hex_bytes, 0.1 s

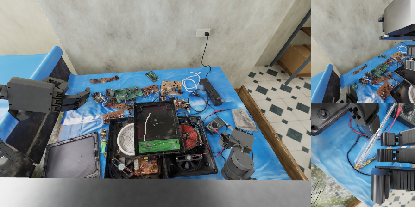R 405 779 319, -6 100 -8, -92 -8 -39, 10, tips -60 -80 124, -61 -97 122, -34 -106 113, -6 -90 64. L -377 413 389, -32 48 82, 94 7 32, 128, tips -62 48 147, -94 191 126, -73 218 120, -11 105 32. Base. Camera 891, -1 78 62, 100 1 0

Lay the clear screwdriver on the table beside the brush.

7F8800834800800800ED0800800800800800800800800800800800800800800800800800800031800800800800800800800800800800800800800800800
